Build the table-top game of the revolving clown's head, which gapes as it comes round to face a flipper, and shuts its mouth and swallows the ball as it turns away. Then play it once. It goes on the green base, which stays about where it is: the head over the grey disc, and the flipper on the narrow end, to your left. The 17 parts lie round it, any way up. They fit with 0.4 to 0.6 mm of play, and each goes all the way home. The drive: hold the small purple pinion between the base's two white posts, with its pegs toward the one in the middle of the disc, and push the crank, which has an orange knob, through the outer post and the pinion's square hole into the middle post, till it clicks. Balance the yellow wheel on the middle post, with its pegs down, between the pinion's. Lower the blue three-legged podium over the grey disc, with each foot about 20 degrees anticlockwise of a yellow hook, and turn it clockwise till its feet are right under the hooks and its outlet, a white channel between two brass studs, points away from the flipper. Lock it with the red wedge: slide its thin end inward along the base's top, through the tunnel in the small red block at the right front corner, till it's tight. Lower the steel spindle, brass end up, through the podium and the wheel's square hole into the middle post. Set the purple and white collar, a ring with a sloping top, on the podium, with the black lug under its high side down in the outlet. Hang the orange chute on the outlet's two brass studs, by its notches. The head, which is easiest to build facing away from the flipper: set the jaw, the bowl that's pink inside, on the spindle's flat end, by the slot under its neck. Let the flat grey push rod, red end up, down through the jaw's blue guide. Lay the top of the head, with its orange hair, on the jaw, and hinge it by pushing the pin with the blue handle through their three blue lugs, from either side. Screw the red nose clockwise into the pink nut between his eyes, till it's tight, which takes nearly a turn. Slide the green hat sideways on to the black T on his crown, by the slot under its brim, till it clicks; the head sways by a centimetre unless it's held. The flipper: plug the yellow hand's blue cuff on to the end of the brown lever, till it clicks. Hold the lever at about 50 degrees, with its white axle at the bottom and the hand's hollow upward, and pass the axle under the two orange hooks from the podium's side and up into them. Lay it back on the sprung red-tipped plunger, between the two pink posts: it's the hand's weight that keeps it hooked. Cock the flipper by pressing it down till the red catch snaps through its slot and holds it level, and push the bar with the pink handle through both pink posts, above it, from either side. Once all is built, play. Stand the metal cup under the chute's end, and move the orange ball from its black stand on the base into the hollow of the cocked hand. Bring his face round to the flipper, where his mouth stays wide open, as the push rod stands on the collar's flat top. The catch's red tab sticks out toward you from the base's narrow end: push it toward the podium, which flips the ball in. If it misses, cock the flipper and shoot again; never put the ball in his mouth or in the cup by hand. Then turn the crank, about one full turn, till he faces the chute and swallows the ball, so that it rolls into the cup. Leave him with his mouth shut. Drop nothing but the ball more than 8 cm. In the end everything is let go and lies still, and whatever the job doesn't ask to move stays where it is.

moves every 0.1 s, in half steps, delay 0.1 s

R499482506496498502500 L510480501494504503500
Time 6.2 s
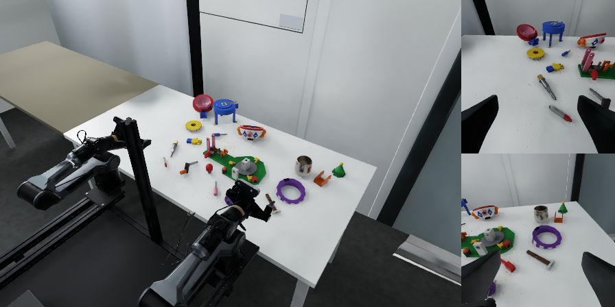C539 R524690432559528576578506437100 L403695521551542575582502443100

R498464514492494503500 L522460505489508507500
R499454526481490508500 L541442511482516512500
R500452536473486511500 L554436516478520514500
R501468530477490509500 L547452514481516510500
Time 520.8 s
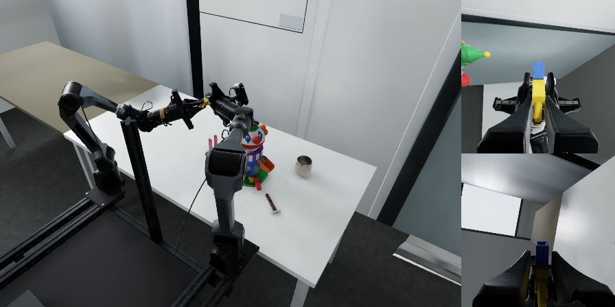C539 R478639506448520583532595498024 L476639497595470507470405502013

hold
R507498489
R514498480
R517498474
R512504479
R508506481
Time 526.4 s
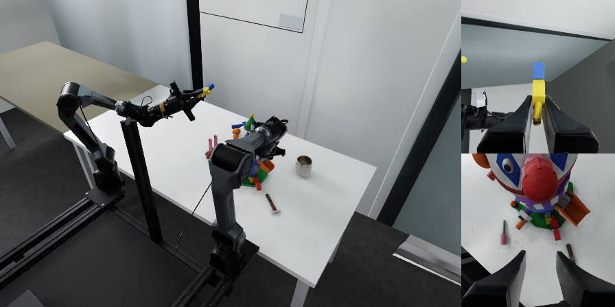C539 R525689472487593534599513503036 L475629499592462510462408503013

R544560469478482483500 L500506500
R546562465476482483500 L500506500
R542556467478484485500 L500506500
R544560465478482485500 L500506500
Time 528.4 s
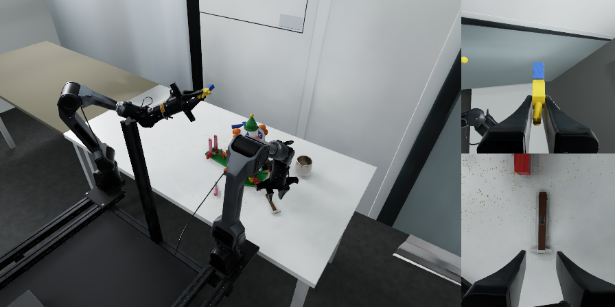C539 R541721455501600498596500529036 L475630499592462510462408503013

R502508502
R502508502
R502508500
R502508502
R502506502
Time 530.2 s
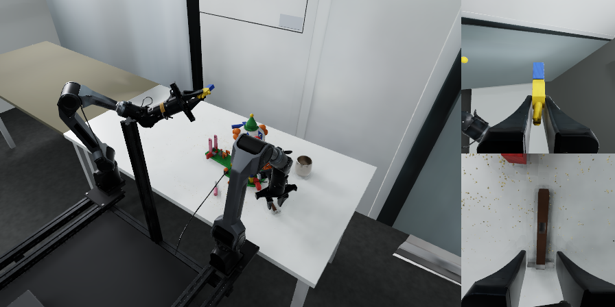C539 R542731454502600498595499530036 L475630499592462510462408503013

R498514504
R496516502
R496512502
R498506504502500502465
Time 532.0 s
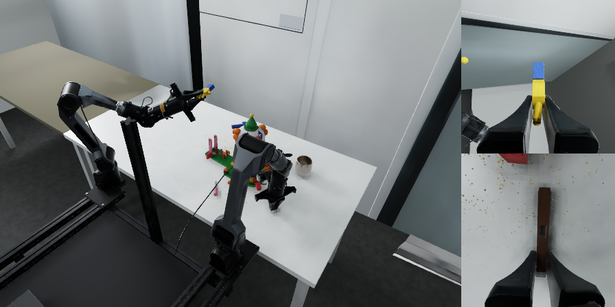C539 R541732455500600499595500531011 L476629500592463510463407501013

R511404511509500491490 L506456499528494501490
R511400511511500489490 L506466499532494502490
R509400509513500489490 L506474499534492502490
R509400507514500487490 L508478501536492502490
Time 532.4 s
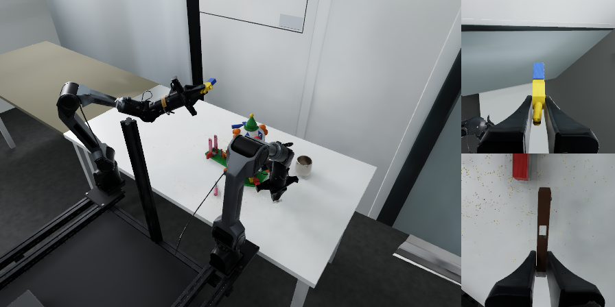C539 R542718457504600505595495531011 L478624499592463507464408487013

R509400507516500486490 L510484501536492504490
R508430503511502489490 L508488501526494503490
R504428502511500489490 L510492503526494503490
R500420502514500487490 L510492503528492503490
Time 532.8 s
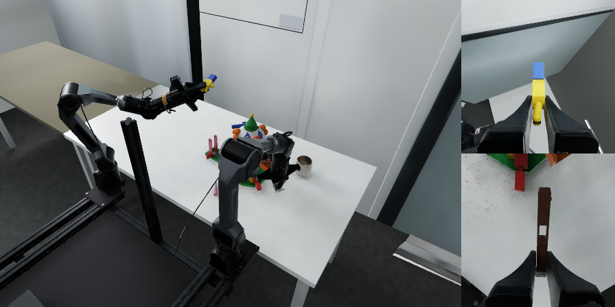C539 R543706458509599512594488531011 L479622499593463505465410473013

R500404502518500484490 L512492503532492504490
R500426502514500487490 L508492503524494503490
R489428505513500489490 L508494503526494503490
R479422508517500490490 L510496503528492503490
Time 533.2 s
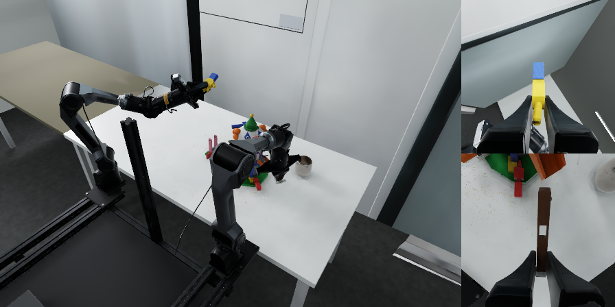C539 R543694459514597519593481530011 L480622499593464502468414460013

R473408511521500488490 L512496503532492504490
R462412518523498493490 L511496505534492502490
R449420524524498499490 L511496505536492502490
R438426527524496503490 L512496503536492502490
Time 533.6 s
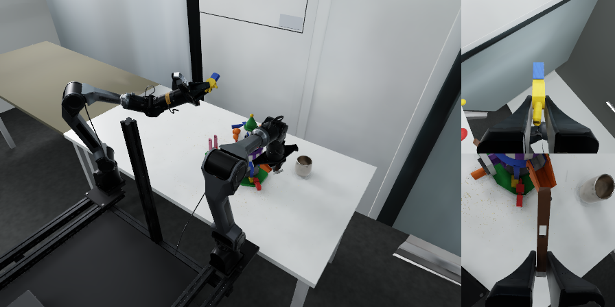C539 R538682461517594529592474529011 L482623500594466500472422445013

R430436532521496507490 L510494503536492502490
R424444533521496509490 L510492503536492500490
R421450535521496512490 L510494503536492500490
R445462522515498508490 L506494503526496499490
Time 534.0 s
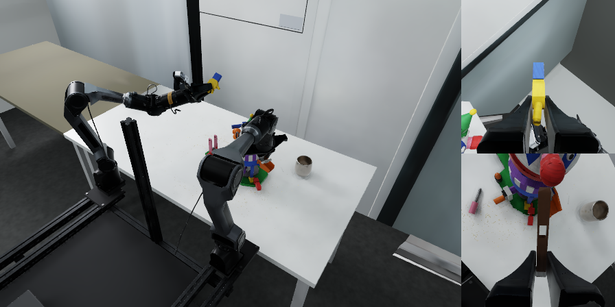C539 R526675467511591539592476530011 L484624500595468498475433430013

R443468522513498510490 L506494503524496499490
R433472524513496514490 L508494503528496499490
R420470529514494518490 L510494503532494500490
R441474521513496514490 L506492503524496499490
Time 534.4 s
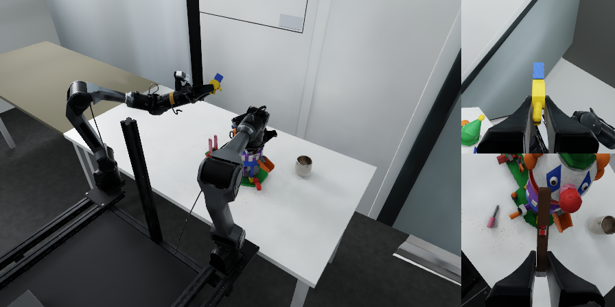C539 R515672472503590544593482532011 L485625501595469495478443421013

R439480519509498513490 L506494503526496499490
R431484522508498515490 L506496503528496499490
R418488529508496519490 L507498505534494500490
R422506533504498521490 L507500505534494500490
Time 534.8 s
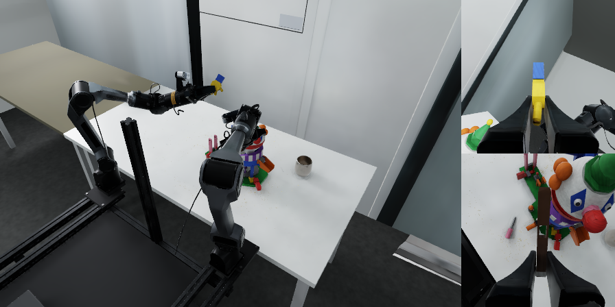C539 R504672475493589545593489534011 L486626501595471493480454413013

R430528534495500522490 L509502505536494500490
R438540533492500519490 L509502505534496500490
R459558527488502515490 L509502505536496500490
R475570523485504510490 L507502505536496500490
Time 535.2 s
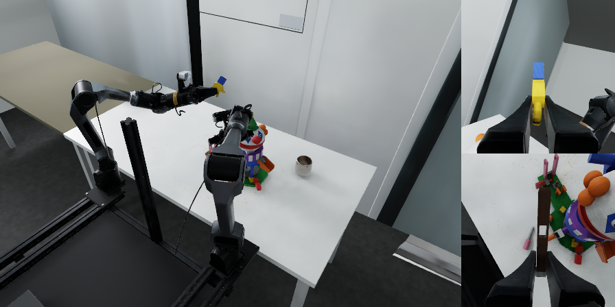C539 R493678480483590540593501536011 L488628501596474490482471406013

R486576518483506508490 L507502505536496500490
R494572513485506504490 L509506505540496499490
R501568510486506502490 L509510507544496499490
R501540508492504501490 L509514509548496500490
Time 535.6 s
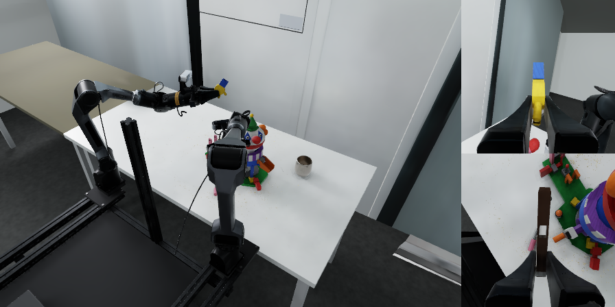C539 R493692482481593531594508533011 L490631502596477487484491402013

R499516506 L511516509550496500490
L511518509552496500490
R498496502 L509518509552496500490
R498496502 L507520511552498500490
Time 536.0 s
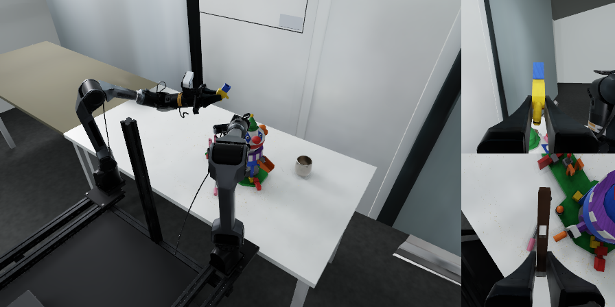C539 R493695482481594529594509532011 L491636503597483483486518403013

R498496502 L507522513550500500490
R498496500 L507524513550500500490
L507526513550500500490
L505528513550502500490
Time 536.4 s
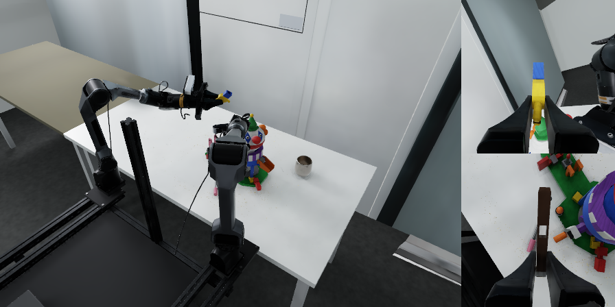C539 R493695482481594529594509532011 L492641505597489478485544412013

L505528513550502500490
L502530514550502500490
L502532516550504500490
L500534516550504500490
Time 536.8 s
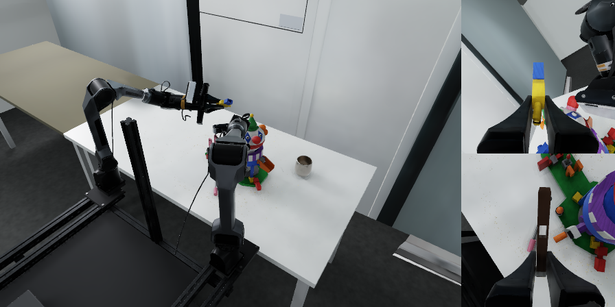C539 R493694482481594529594509532011 L493647506597496474483567428013

L500534518550506500490
L498536518550506500490
L496536518548508500490
L494538517548510500490
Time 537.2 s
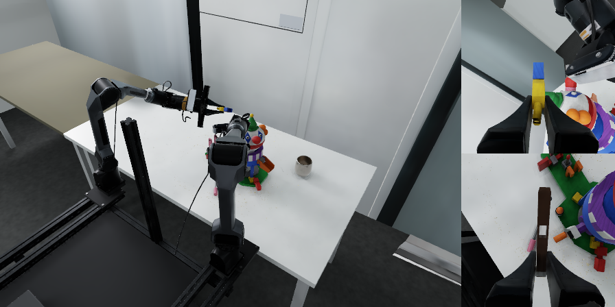C539 R493694482481594529594509532011 L493655508595504470480584450013

L494540519548510500490
L492542519548510500490
L492544519549512498490
L490544521549514498490
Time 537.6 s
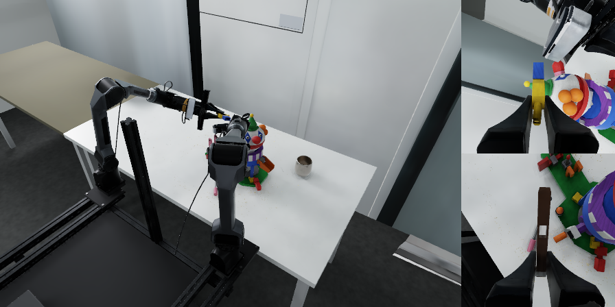C539 R493694482481594529594509532011 L491663511593513466478594475013

L488544521549514498490
L486546520548514500490
L484546518546516499490
L488530515532510500490
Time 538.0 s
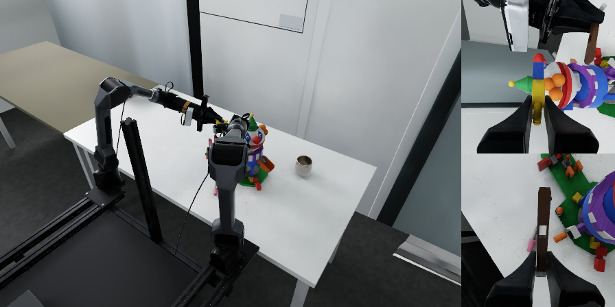C539 R493694482481594530594509532011 L489671513590522462478597503013

L488526513526510499490
L490524513524510499490
L490526513524510499490
L491520511520508498490
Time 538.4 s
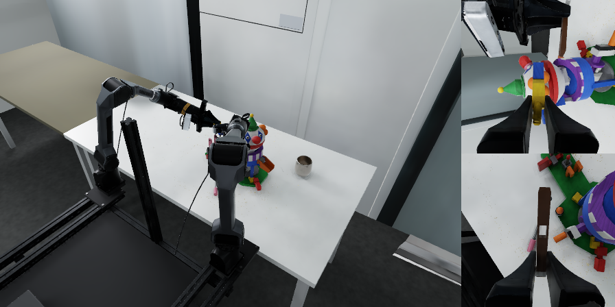C539 R493694482481594530594509532011 L487676514587527459479596518013

L495514505516506500490
L498510502512504499490
L498510500510502499490
L498512498508502499490
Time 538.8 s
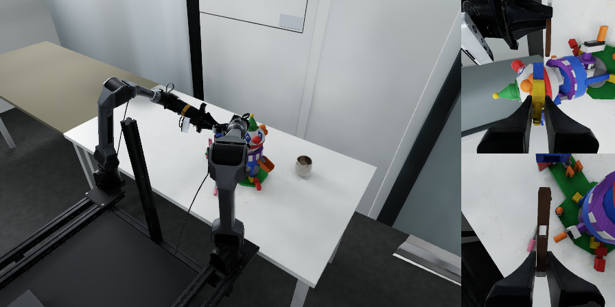C539 R493694482481594530594509532011 L487678513586529458481595526013

L498516496508502501490
L498516496506502503490
L500512498
L500510502
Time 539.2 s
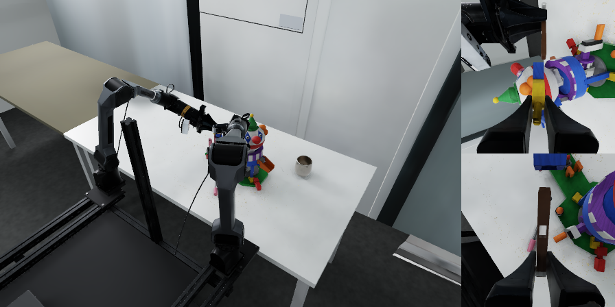C539 R493694482481594530594509532011 L487679512586529457483594530013

L500510504
L500508504
L500508504
L500506504
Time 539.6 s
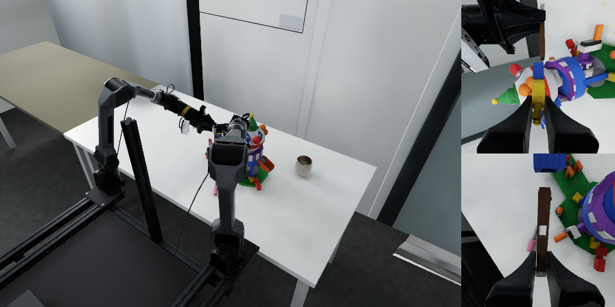C539 R493694482481594530594509532011 L486680512585530457482594530013

L500504502
hold
hold
hold
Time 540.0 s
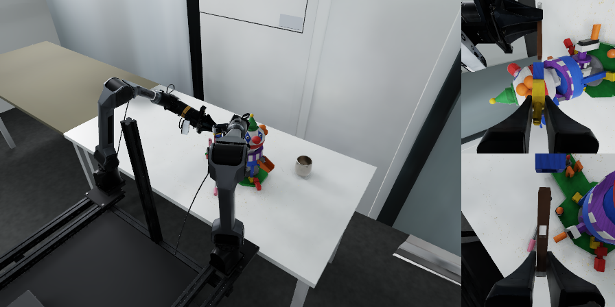C539 R493694482481594530594509532011 L486681513585531458481593530013

hold
L498502496
L499502490500500502490
L499504488502500504490
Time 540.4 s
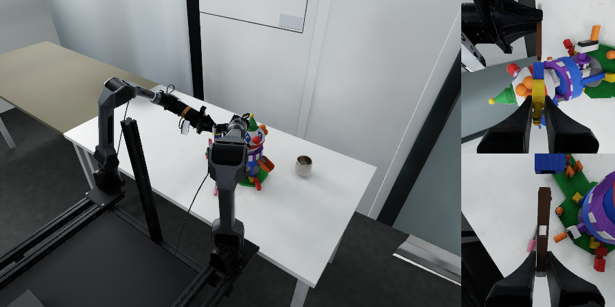C539 R493694482481594530594509532011 L486681512585531458480593530013

L500502486
L499496492
L498492496
L500490498
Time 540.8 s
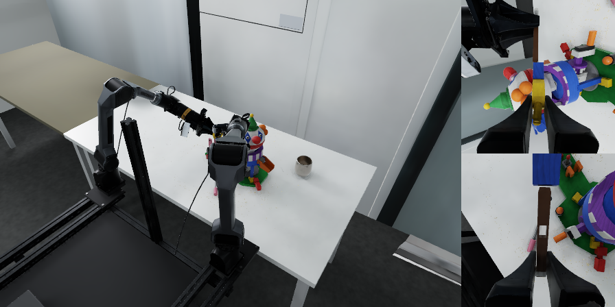C539 R493694482481594530594509532011 L486683511584533458478593530013

L500490500
L498490500
L498492500
L500496500
hold
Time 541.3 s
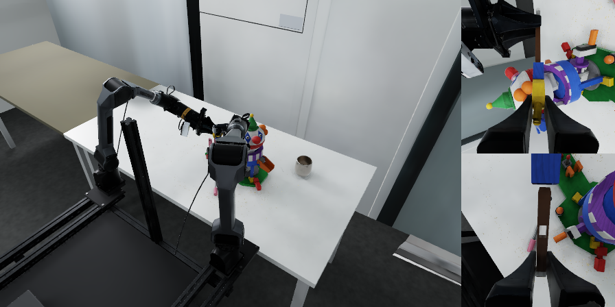C539 R493694482481594530594509532011 L486682510585533458479593530013

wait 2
L503500494
L503502490
L503504488500502500490
L505504489
L506502487
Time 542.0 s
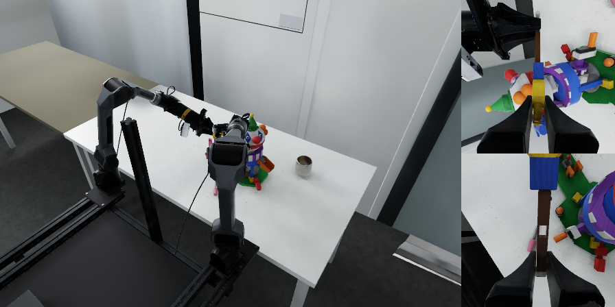C539 R493694482481594529594509532011 L486682509584534457478593531013

L505502489
L503502492
L502500496
hold
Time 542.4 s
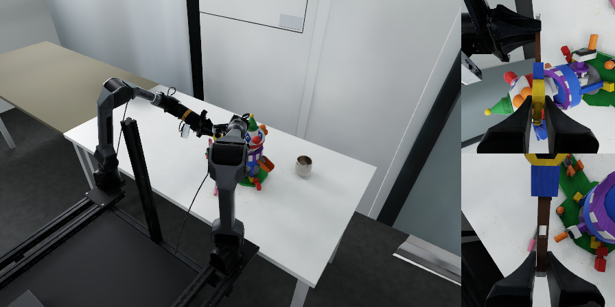C539 R492694482481594529594509532011 L487683508584534457478593531013

hold
R499496506 L503500494
R499494508502500500490 L503502490500502500490
R499490510 L501504488
R498488514504500498490 L502504486498504500490
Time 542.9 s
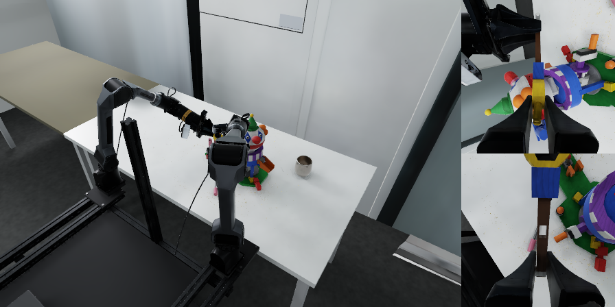C539 R492694482481594529594510531011 L487683508584533457479593531013

R498490514 L502504486
R498490514 L502506486
R498492514 L500506486
R498492514 L500506486
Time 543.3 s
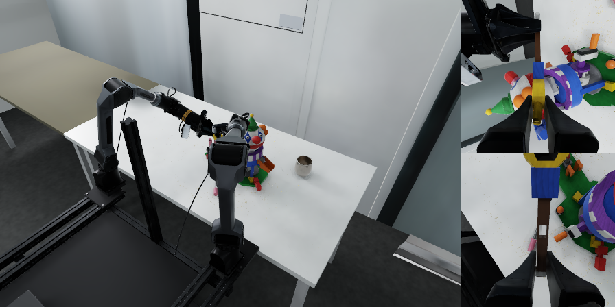C539 R492694482481594529595509531011 L487683508584533458479593531013

R498492514 L500506486
R498492514 L500506486
R499492512 L500506486
R499492510 L500506486
R501498506 L498504496
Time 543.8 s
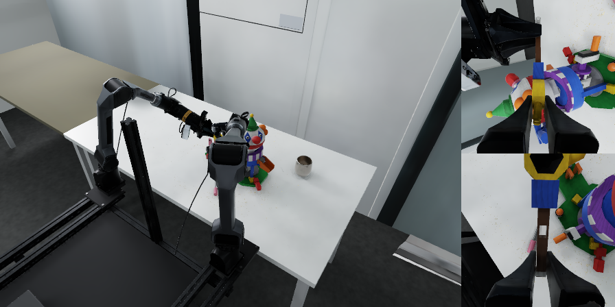C539 R492693483482594530594509532011 L487683506584533457480593531013

R501498506 L498504498
R501498506 L500504498
R502498504 L500504498
R502496504 L498502496
R502496504 L498502496
R500496504
R500496504
R502496504
R502496504
R502500500 L500500504
R504502496500502500490 L499498508500500500490
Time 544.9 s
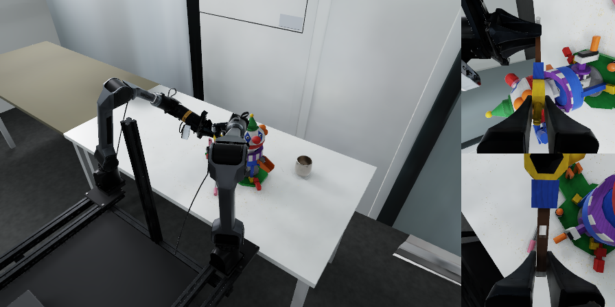C539 R492694483482594529594508532011 L487683506584533457480593530013

R504502498500502502514 L499498508
R502502498500502502512 L499498508
R502504496500502502508 L501498508
R502514480490500501500 L502492516504494498490
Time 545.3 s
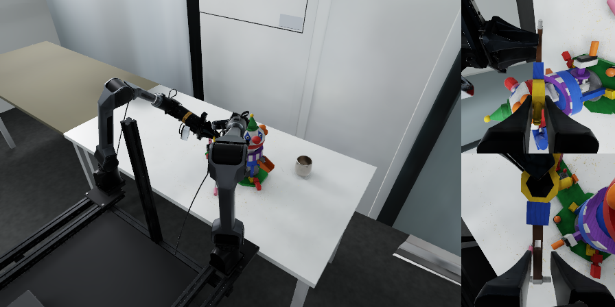C539 R492691487481592535594507532022 L487684504582533454479593530013

R503518472488500501500 L502490520504494498490
R501520470486500500500 L503488523504492498490
R504506466486500500500 L503488523504492498490
R506492466488500501500 L504488521504492498490
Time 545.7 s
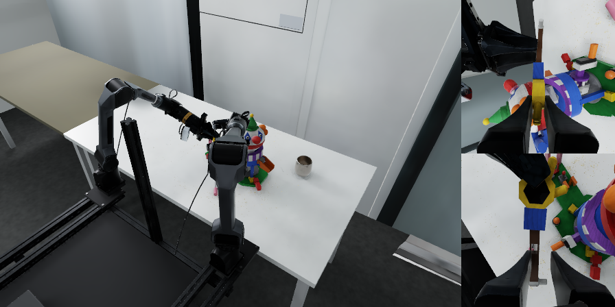C539 R492692485481592534594508532022 L487685504582533454479593530013

R507482473492500499500 L504488517502494498490
R508484483 L503490512
R507484489 L501492506
R507484489 L502496502
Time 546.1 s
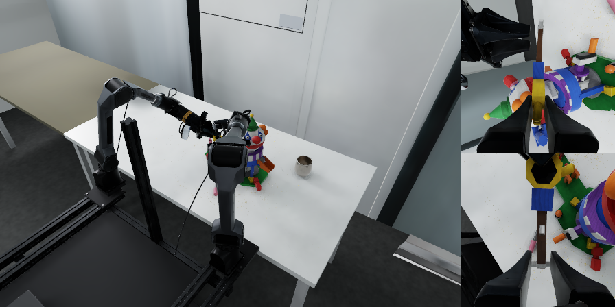C539 R493689482480593531594509532022 L487684506583533456479593531013

R507484489
R505484489
R505484489
R505486489
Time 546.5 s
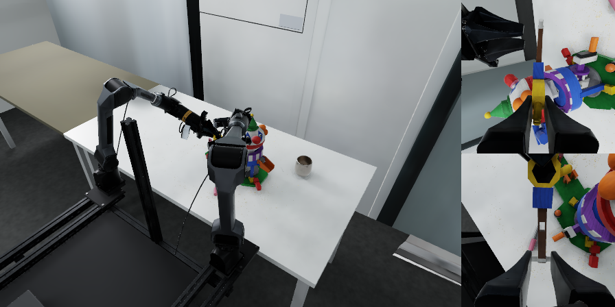C539 R493686482480593531594509532022 L487683506583533456479593531013

R505492491
R505496493
R505498495
R505500495
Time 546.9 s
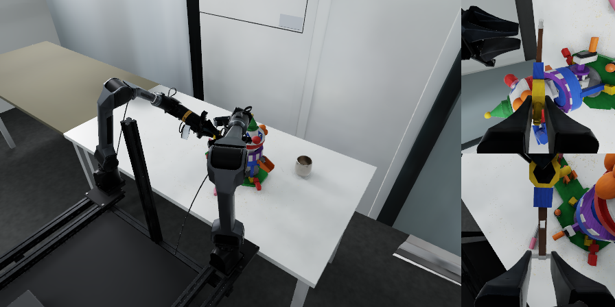C539 R494685481480593531594509532022 L487683506583533456479593531013

R503500494
R503500494
R502500496
hold
hold
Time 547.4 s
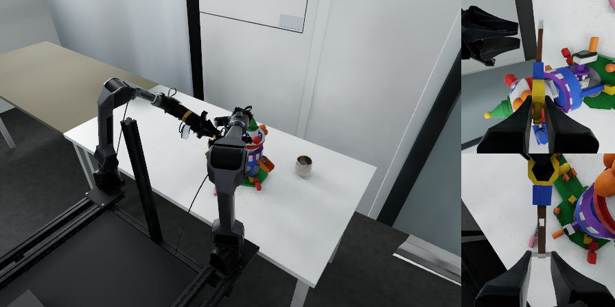C539 R494685481481593530594509532022 L487683506583533456479593531013

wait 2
L502478498502500500490
L503454494504500502490
L507468489515492508490
L508496483527486513490
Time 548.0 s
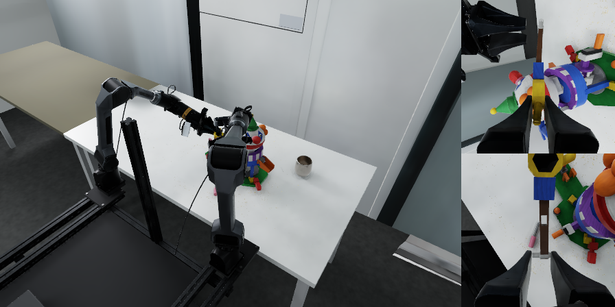C539 R494685481481593530594509532022 L488678507585534459478592532013

L506534481534484518490
L500562484536482520490
L489576491538484521490
L483580494540486521490
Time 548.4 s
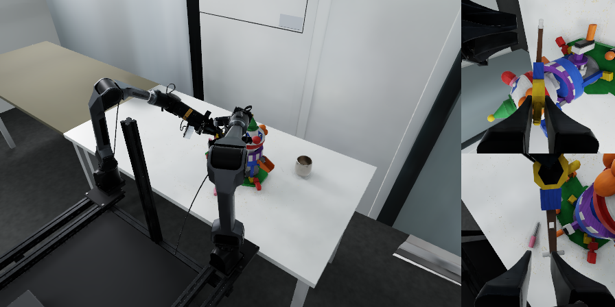C539 R494685481481593530594509532022 L489683505584548475466583545013

L477572507542486519490
L476564517542486519490
L477548546539480515490
L478534568533476512490
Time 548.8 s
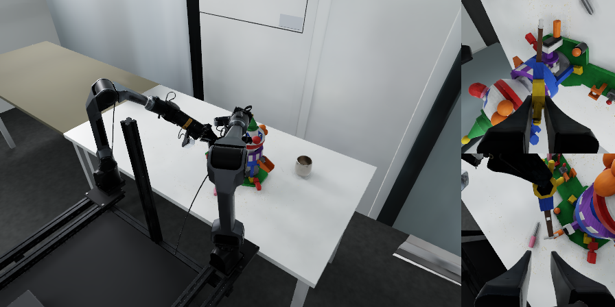C539 R494685481481593530594509532022 L486693508580559495454567558013

L484522554523484509490
L489508559514486504490
L494498570506486499490
L497498556504490498490
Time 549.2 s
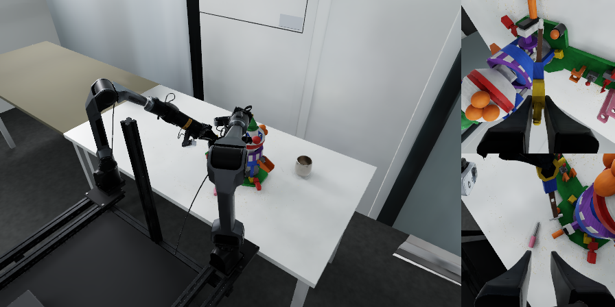C539 R494685481481593530594509532022 L484694518579561508447562558013

L501494559500490496490
L503490563498490496490
L503490561496492496490
L499498560496492496490
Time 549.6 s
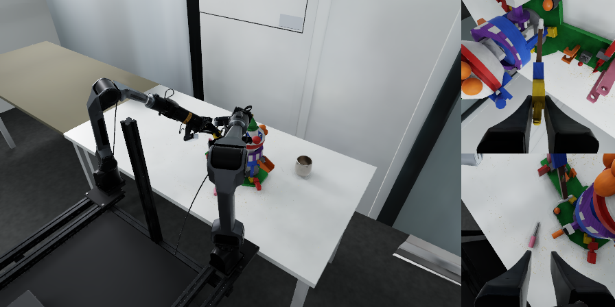C539 R494685481481593530594509532022 L485691530580558515444564552013

L498508550498494496490
L497514540498496498490
L500512532498498498490
L501508526498498498490
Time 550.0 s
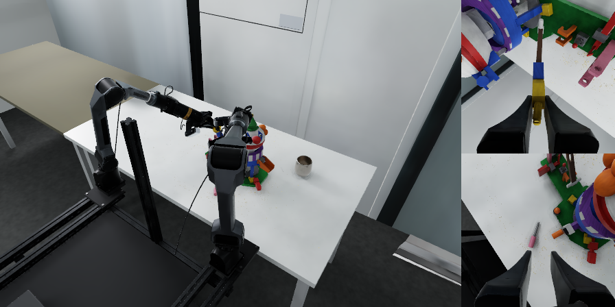C539 R494685481481593530594509532022 L484692538581556518443566548013

L500508520
L501508512
L502514504
L502518500
